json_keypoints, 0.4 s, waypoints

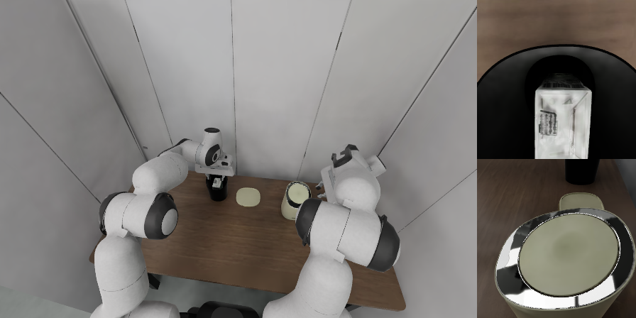R 502 -431 180, 5 64 -77, 100 -8 -1, 31. L 610 71 150, -18 2 -98, -14 -99 0, 52. Camera -74 -61 1019, 69 1 -73, 0 -100 -1
{"right": {"points": [496.5, -508.1, 272.2, 476.8, -429.2, 180.3, 527.7, -433.4, 180.0]}, "left": {"points": [631.2, 68.4, 267.9, 605.1, 35.5, 149.9, 615.3, 106.8, 149.8]}}

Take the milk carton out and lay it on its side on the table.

{"right": {"points": [496.3, -508.0, 271.9, 476.9, -429.1, 180.0, 527.2, -433.2, 179.7]}, "left": {"points": [640.4, 62.5, 218.6, 609.7, 30.1, 101.3, 621.7, 102.8, 101.2]}}
